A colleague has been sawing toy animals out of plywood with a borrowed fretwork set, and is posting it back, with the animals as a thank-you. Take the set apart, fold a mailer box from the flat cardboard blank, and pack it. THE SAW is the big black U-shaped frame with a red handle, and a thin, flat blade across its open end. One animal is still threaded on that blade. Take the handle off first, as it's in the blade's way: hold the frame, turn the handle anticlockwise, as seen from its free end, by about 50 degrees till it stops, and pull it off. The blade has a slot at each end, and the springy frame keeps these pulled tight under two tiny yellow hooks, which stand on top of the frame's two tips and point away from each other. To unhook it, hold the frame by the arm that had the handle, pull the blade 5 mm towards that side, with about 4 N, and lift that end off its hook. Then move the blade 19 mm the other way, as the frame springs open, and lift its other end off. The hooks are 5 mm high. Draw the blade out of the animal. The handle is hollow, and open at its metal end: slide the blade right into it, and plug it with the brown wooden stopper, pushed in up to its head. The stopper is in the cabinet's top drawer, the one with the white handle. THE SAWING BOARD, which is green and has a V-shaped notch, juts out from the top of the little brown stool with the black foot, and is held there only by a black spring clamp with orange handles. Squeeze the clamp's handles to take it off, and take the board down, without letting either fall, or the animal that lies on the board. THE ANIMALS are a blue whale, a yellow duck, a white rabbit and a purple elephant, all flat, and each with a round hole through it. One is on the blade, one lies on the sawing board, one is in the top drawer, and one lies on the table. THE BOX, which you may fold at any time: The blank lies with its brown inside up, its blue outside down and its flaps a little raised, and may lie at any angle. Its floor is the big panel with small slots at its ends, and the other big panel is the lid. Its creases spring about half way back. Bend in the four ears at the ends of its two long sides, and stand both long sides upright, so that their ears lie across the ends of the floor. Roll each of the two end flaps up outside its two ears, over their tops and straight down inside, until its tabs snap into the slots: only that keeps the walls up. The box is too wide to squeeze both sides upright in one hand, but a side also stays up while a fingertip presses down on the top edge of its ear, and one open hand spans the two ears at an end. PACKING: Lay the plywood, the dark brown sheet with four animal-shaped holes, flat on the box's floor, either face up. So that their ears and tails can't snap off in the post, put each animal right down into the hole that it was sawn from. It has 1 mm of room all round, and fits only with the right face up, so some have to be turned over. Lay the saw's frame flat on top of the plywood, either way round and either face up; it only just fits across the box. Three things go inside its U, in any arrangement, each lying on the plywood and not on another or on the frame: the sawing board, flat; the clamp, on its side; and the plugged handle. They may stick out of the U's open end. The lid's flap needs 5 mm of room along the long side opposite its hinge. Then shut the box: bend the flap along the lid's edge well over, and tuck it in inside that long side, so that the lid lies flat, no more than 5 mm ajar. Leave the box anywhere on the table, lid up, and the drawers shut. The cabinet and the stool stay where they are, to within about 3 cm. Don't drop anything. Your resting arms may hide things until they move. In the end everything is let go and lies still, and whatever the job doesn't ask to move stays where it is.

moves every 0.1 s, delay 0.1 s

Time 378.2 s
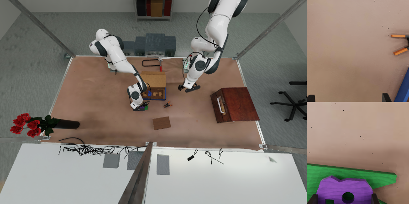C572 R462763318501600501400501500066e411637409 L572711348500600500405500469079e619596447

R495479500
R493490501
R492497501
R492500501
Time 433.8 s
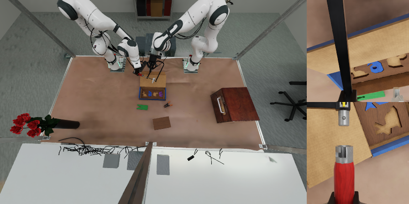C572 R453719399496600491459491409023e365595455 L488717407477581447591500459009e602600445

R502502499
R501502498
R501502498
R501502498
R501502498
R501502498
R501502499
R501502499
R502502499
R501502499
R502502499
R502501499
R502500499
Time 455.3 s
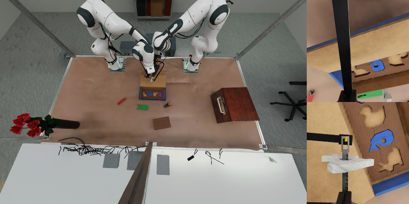C572 R482714387491600502458498409006e394602445 L487716407476581446591500459009e602599446

R504504498502500503495e510506492 L502503499e499501498
R504505498e507505492 L501503499e499501498
R503505498e506505491 L500502499e499501498
R502504498e505505491 L500502499e499501498
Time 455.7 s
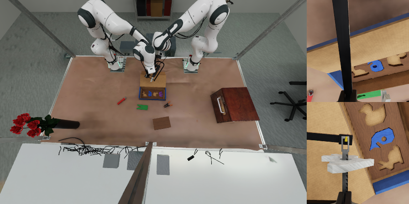C572 R483714387490599502458498409006e394603444 L488717407476581446591499459009e602599446

R505504497
R505504497e506505491 Le499501498
R504504498e504504492 Le499501498
R502503499e501503493 L498500501e499501498
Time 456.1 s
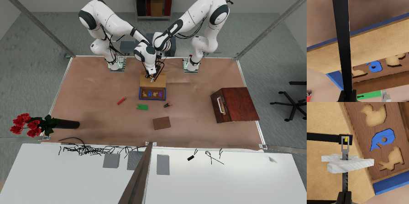C572 R484714386489599503458498409006e395604442 L488717407477581446592499460009e602599446

R500503500e499501494 L497500501e499501498
R502502499 L497500501
R502502499e501502494 L497500501e499501498
R502502499e500502493 L497500501e499501498
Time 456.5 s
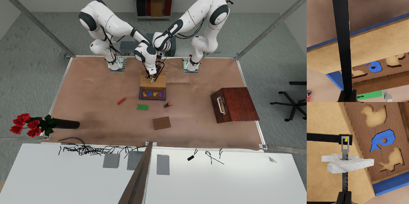C572 R484714386489599503458498409006e395604441 L488717407477581446592499460009e602599446

R502502499e499502493 L497500501e499501498
R501502499e499502493 L497500501e499501498
R504502498 L497500501
R504502498e501503493 L497499501e499500499
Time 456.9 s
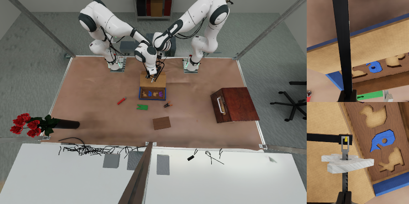C572 R485715386488599504458498409006e395604439 L488717407477581446592499460009e602599446

R504502498e501503493 L497499501e499500499
R503502499e499502492 L497499501e499500499
R505501498 L497499501
R505501498e501503492 L498499501e500500499
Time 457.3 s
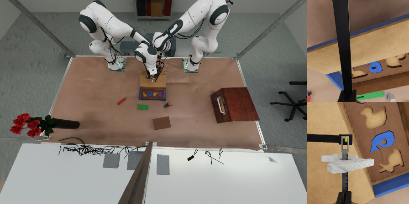C572 R485715385488599503458498409006e395605437 L488717407477581446592500460009e602600446

R508502497500499499495 L498499501
R510503496499499498495
R511504496499500497495
R512505495498500496495
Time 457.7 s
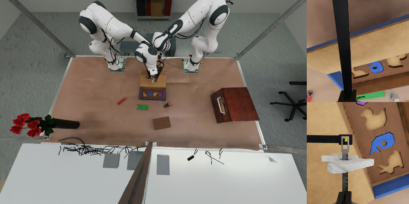C572 R486715385488599503458498409006e395606436 L488717407477581447591500460009e602600446

R513505494498500495495
R515505494497500494495
R515505494497500494495
R515506494497500494495
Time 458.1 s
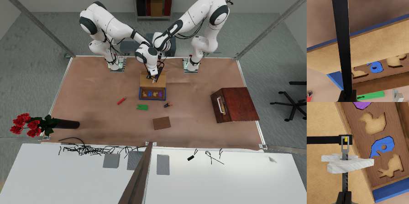C572 R488715384490599503458498409006e395606435 L488717406477581447592500460009e602600446

R514505495497500494495 L499500502
R512504495497500495495 L498500503
R510503496498500495495 L498500503
R509503496498500496495 L498500503
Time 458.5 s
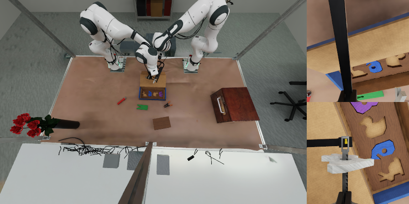C572 R489716384492600502458498409006e396606435 L488717406477581446592500460009e602600446

R507502496498500496495 L499500502
R505501497498500496495
R503498498498500496495
R501495498498500497495
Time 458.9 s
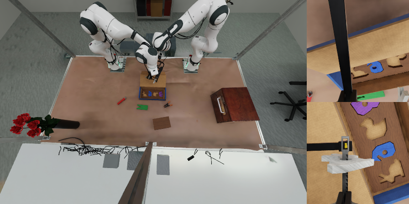C572 R490716384492600502458499409006e396606435 L488717407477581447591499460009e602600446

R501492498498500497495
R501489498498500497495
R501485499498500497495
R502482499498500497495
R502483499498500497495
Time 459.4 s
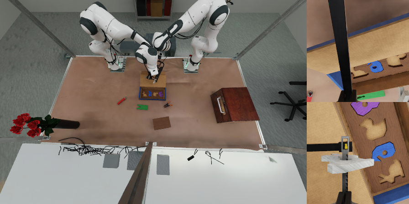C572 R490716383493600502458499409006e395606435 L488717407477581446591499459009e602600446

R502484499498500497495
R501485500498500497495
R501486500
R501486500
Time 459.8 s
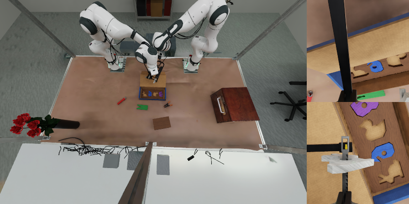C572 R490715383493600501458498409006e395606436 L488717407477581446591499459009e602600446

R501487500
R500488500
R499492500
R498498501
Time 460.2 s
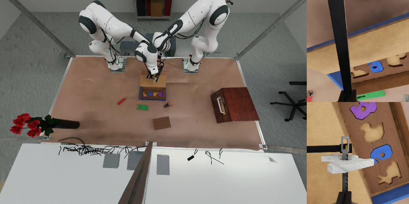C572 R491711383495600499458497409006e394605437 L488717407477581446591499459009e602600446

R498502502
R500504502
R501504501
R502502500
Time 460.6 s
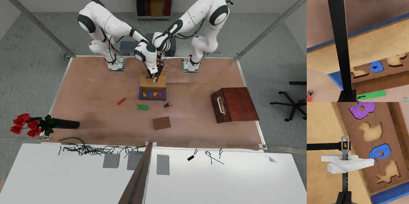C572 R490712383495600499458497409006e393604438 L488717407477581446591499459009e602600446

R502500500
R502500500
hold
hold
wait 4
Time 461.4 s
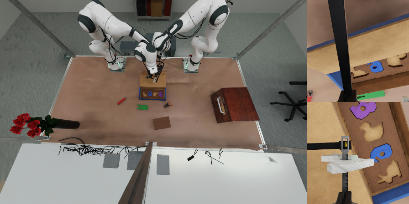C572 R490712383496600500458498409006e393604438 L488717407477581446591500459009e602600446

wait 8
R501489500500500499495
R501478500500500496495
R500468499499500495495
R496461499498501494495
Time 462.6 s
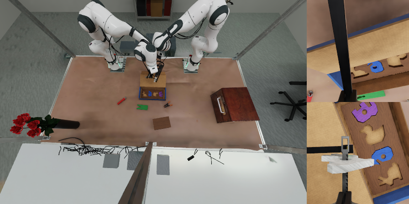C572 R492710383498600500458499409006e393604438 L488717407476581446591500459009e602600446

R487465494497505495495
R479472491498510496495
R469487484498516499495 L502505499500499500491
R461499479499522500495 L504510497500498500491
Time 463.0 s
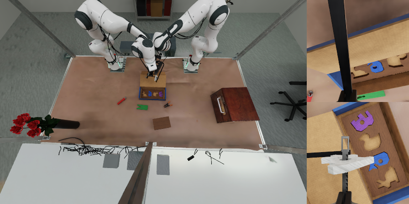C572 R491699380505600499453501412006e389602441 L488717407476581446591500460009e602600445

R459507477500526501495 L516503490500492500491
R460510476500527501495 L527496484500488500491
R469507483499522501495 L527492484499488499491
R471505485499521500495 L536489479498485499491
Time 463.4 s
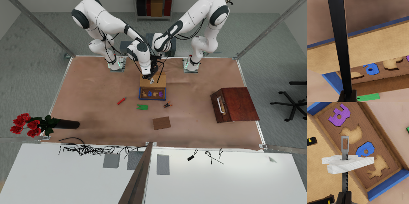C572 R482702372503600499434501425006e387601441 L491718404480582447594501467009e602599446

R472504486499521500495 L543488476497483499491
R473503488499520500495 L544490476497483499491
R470503485499520500495 L549492475497482499491
R469503484498522500495 L552493474498480499491
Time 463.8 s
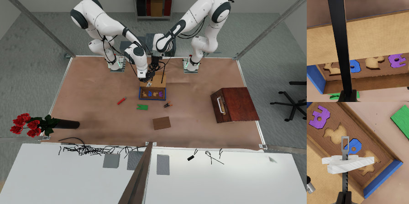C572 R477704367503600499423502436006e386601440 L498717399487582444598501479009e605598449

R471503486498520500495 L548495476498482499491
R470503486499521500495 L549495475498481499491
R470503485499522501495 L551495474498480499491
R472503487499520501495 L547496477498481498491
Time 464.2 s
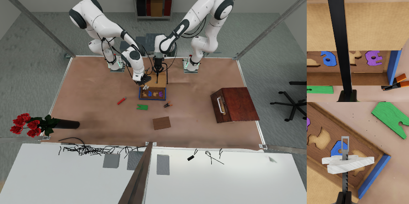C572 R470706361502600499412502453006e384601439 L511717391499582443600501499009e607597453

R471504485499521500495 L548495477498481498491
R471506484499521500495 L550496477498480498491
R473506486499520500495 L546496479499482499491
R472509485499521500495 L548496478499481499491
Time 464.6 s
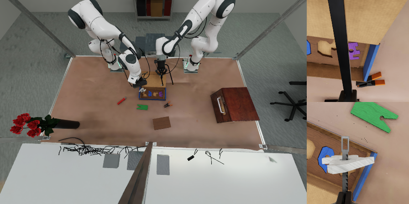C572 R463708355502600499405502470006e383601438 L522716384510582443598501518009e609597455

R472512484499522500495 L550496477499481499491
R475513486499520501495 L547496480498482498491
R474517484500520501495 L548496480499481498491
R475520482500521501495 L549497480499480498491
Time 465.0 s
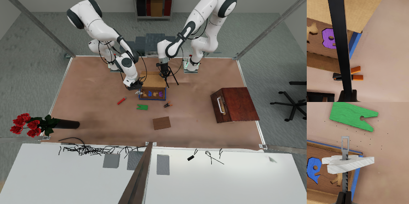C572 R456710350501600499401501488006e382601437 L533716376519582446594501535009e610597455

R477521483500520500495 L545497482499482499491
R477525481500521500495 L547497480499482499491
R476527480500522500495 L548497480500481499491
R479525482500520500495 L545496483500482498491
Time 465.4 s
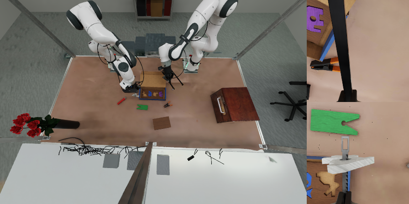C572 R450715345501600499400501504006e382602435 L542716370528581449587501549009e611597454

R478526481500520501495 L546496482500481498491
R477526480500521501495 L546496481500480499491
R479524482500520501495 L541496483500482499491
R478525480500520500495 L541496481501481499491
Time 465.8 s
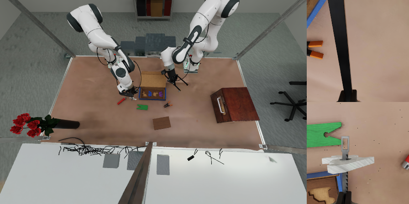C572 R444721340501600499403501523006e382603431 L555716363537581454577501564009e611597452

R478525479500521500495 L542496481501480499491
R480523480500520500495 L537497483502482499491
R479527479500520501495 L537503482502482499491
R479531478500521501495 L537509481503481500491
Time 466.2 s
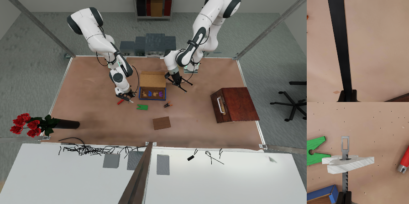C572 R436729334501600499409501542006e383606426 L568715356545580461563502577009e612597450

R484527481500517500495 L529512485503484500491
R485533481500517500495 L526521486503485500491
R485537481501517500495 L524528486503486499491
R488532484500514501495 L518526489503489499491
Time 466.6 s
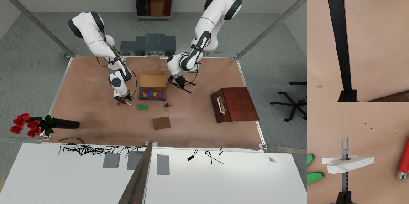C572 R431736329501600500416501554006e383608422 L576717352549581468552503585009e613597445

R489532485502512500495 L517533488502491498491
R491531487503511498495 L515538487502492498491
R493527488503510498495 L514537488501493498491
R493524489504507496495 L513542488502494498491
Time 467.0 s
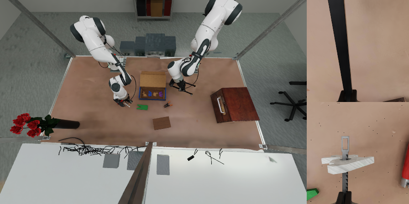C572 R428746326502600503423500564006e385613416 L581728350552581474542502591009e612600435

R495522491506505495495 L513545487501494498491
R498518493506503494495 L511541488501495499491
R499518495508501494495 L511544488501494499491
R499518497509500493495 L511546487501494500491
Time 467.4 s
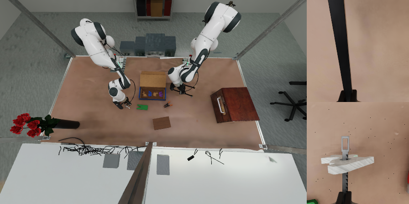C572 R426750324507600506426501567006e384616411 L585738348554581477537501593009e611603425

R500516498509500493495 L510541488501495500491
R499517497511500492495 L510544488501495500491
R498517496512500491495 L510546489501495500491
R497512494515500488495 L507541490501497500491
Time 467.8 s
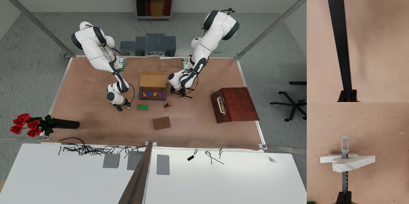C572 R426754324514598515426501567006e382621406 L589750345556581481531501595009e611609415

R495508491516500487495 L504536493e502524467
R494505489517500486495 L501529495
R494503488517500485495 L499523496
R498504491512500489495 L498519497
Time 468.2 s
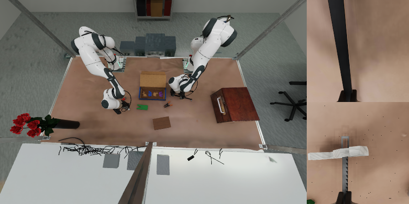C572 R423756322528591531426500567006e377628399 L591761344556581483529500596009e610615407

R501505493508500493495 L498516497
R504505497504500497495 L499514497
R507503501 L500512498
R506500503 L500509498
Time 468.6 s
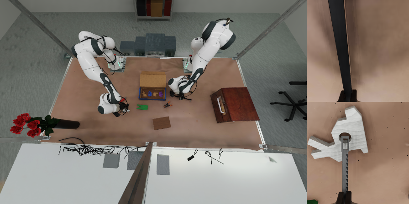C572 R422757320534587536426501567006e374633394 L590764344556581483529500596009e610617404

R503500504 L500507498
R503500506 L500505498
R505500508 L500505498
R508500511 L501505498
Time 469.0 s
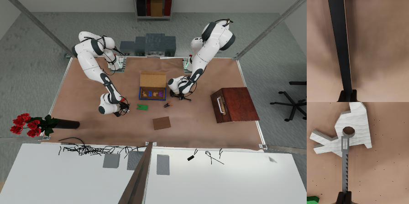C572 R424756320534587537425501567006e374633394 L590764344556581483529500596009e610618404

R509499513500501502495 L501505498
R509499516 L501505499500500500521
R509498517 L500504499500499500521
R508497517499502503495 L500503500500499500521
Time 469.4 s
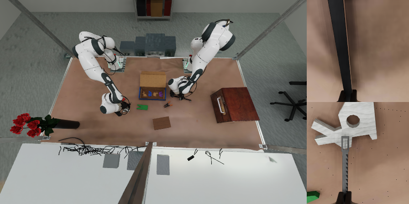C572 R428757323534586538424501565006e375633395 L590765343556581483529500596018e610618403

R507495518498502503495 L499502501500499500512
R507492519497502503495
R506489520497503504495 L499498501
R507480522494503506495 L494488503
